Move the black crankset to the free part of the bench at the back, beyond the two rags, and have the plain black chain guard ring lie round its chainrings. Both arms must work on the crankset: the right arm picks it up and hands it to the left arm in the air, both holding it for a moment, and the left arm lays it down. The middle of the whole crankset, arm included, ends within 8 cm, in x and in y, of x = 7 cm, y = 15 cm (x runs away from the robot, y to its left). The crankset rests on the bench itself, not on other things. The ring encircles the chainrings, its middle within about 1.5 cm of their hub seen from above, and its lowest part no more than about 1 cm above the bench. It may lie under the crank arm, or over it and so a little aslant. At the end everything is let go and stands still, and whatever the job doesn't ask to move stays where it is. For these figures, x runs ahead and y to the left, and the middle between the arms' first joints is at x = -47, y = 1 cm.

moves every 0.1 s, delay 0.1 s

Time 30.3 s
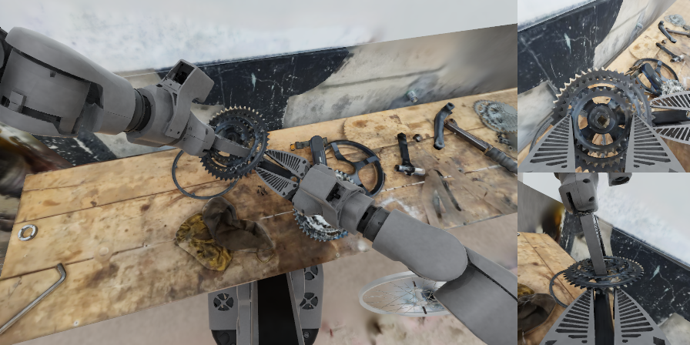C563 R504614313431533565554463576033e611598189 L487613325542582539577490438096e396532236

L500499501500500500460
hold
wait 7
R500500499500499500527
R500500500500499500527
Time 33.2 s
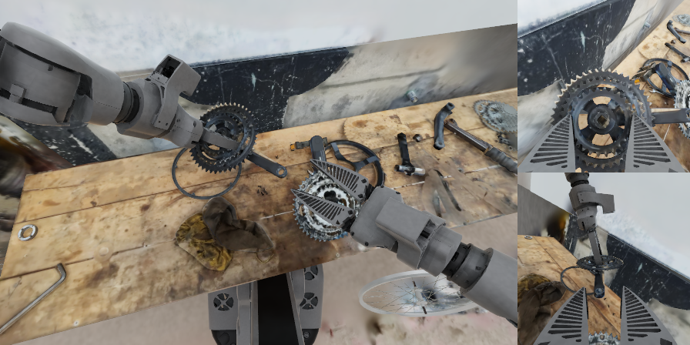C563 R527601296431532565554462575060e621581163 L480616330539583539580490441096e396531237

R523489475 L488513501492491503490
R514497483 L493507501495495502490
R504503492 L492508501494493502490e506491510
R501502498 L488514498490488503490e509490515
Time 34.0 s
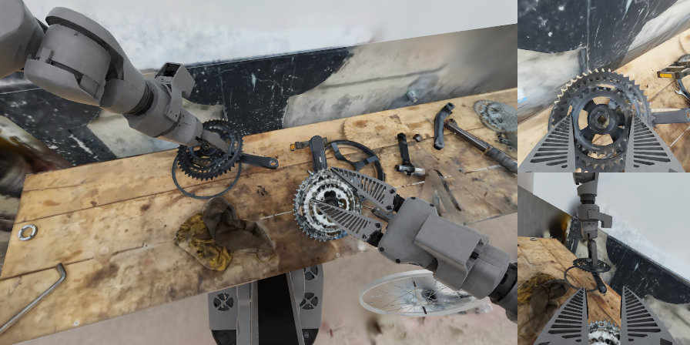C563 R533598290431533565554463576060e620577154 L470627330522594525595486472096e404528248

L487514503490486504490e517485519
L490514503492488503490e516484517
L493503508496492502490
L497503506499496501490
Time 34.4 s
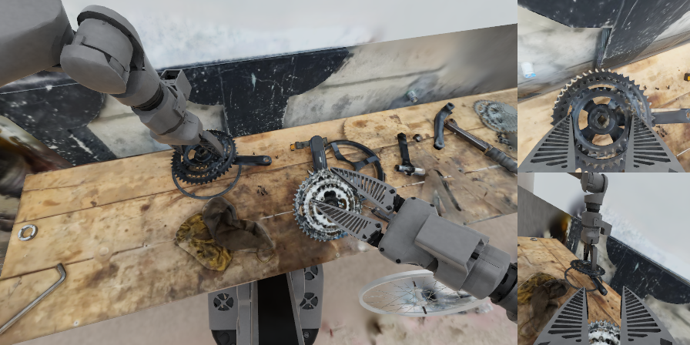C563 R533598290431533565554463576060e620577154 L466632330514597517599487489096e409526254

L498510500
L497512498e502492502
L497511497e503488503
L498501504
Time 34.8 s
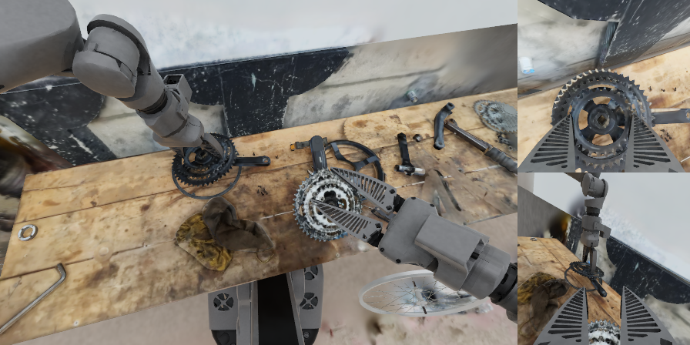C563 R533598290431533565554463576060e620577154 L466637329514598516599487490096e410525256

L498501504
L497506499
L497508498
L497509498e503493502
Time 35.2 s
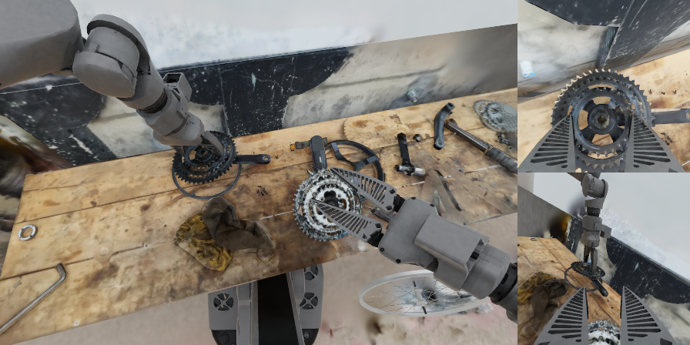C563 R533598290431533565554463576060e620577154 L466637331514597517599487490096e411523256

L497507498e504490503
L498497504
L499497504
L498501499
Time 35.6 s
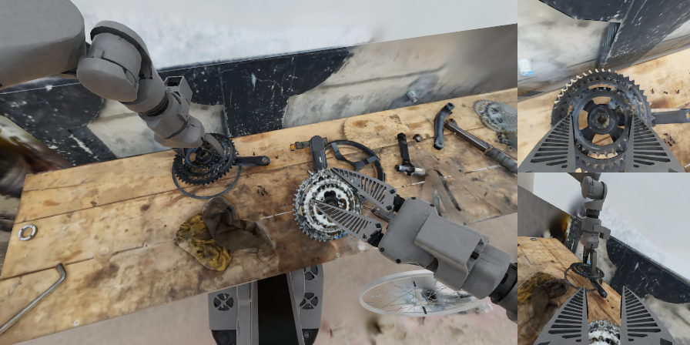C563 R533598290431533565554463576060e620577154 L466638331514598517599487491096e412521257

L497502498
L497502499
hold
hold
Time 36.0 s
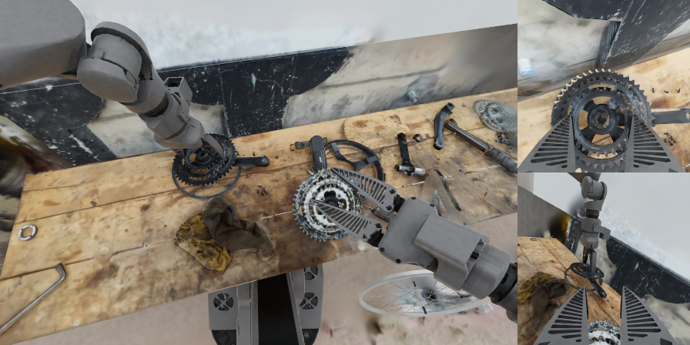C563 R533598290431533565554463576060e620577154 L466638330514598517599488490096e411521256

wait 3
L499506499502500500490
L499510498504500500490
L501512495504499500490
L502510495503499500490
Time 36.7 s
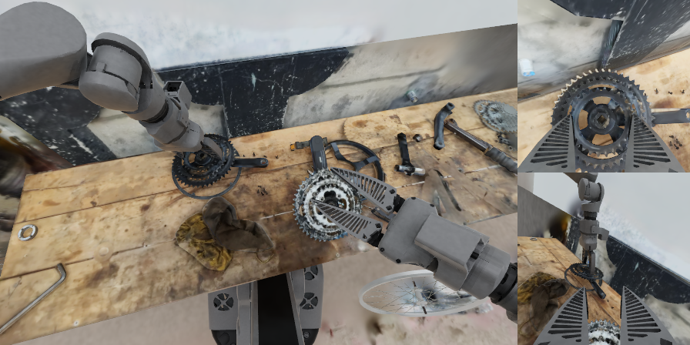C563 R533598290431533565554463576060e620577154 L465641331513597521599489490096e410522255

L501508496502500500490
L500507497502500500490
L501506498
L501506498e502496502
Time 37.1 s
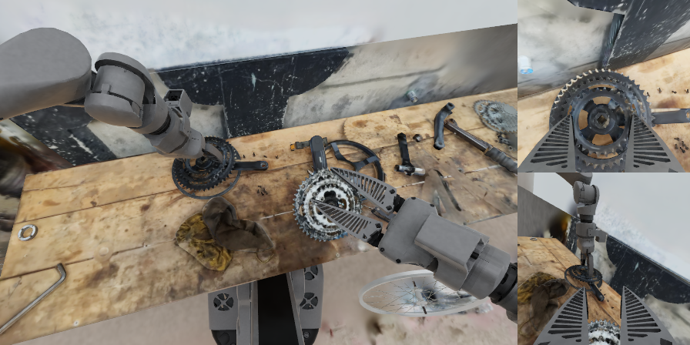C563 R533598290431533565554463576060e620577154 L465644330513596524599489490096e408524253

L501506499e504495503
L501501503
L501502501
hold
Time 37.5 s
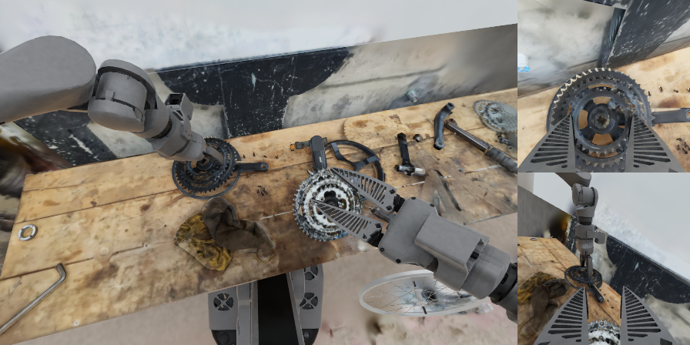C563 R533598290431533565554463576060e620577154 L465645330513596524599489490096e408523254

hold
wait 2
L500501499500500501525
L500501499500500501525
L500501499499500500523
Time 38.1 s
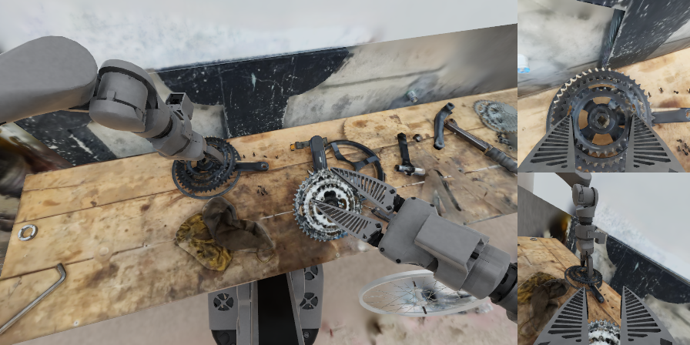C563 R533598290431533565554463576060e620577154 L465645330513596525599489491115e408523254

L500501498499500500505
L500501497
L500501497
L501500498
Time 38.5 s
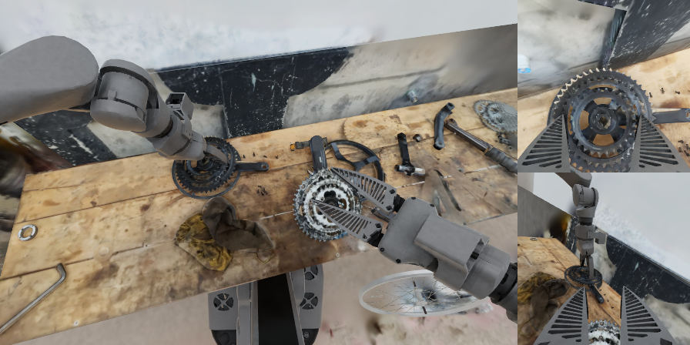C563 R533598290431533565554463576060e620577154 L465646330512596524599490491119e408522254

L500486497
L500472495
L497462492503504499500
L494460489506507499500
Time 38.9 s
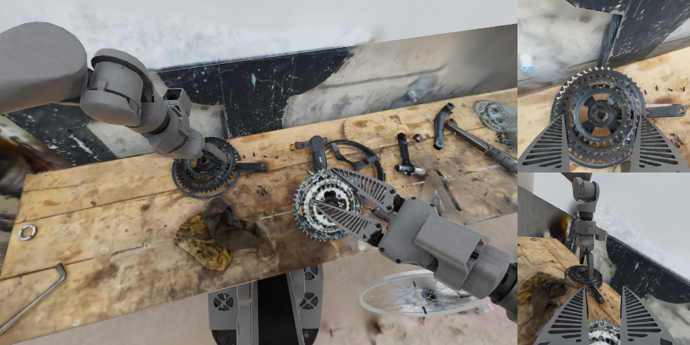C563 R533598290431533565554463576060e620577154 L465638327514596524599489489119e405519249

L489459485508509499500
L488458483509510499500
L491474490506506500500
L495490498
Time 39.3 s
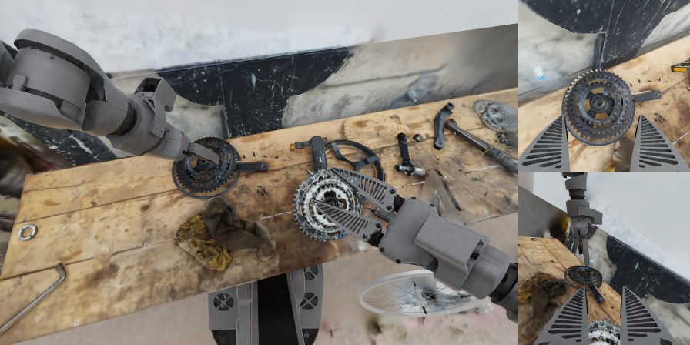C563 R533598290431533565554463576060e620577154 L462624321518593531597489477119e397515239

L498497502
L498498502
L498498502
L499499502
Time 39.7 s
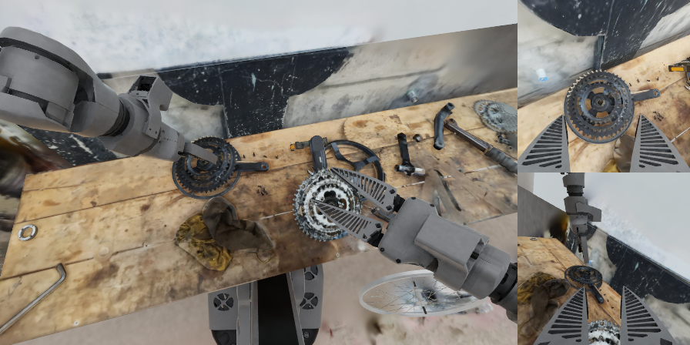C563 R533598290431533565554463576060e620577154 L462624321518593532597489476119e396515237

hold
hold
hold
hold
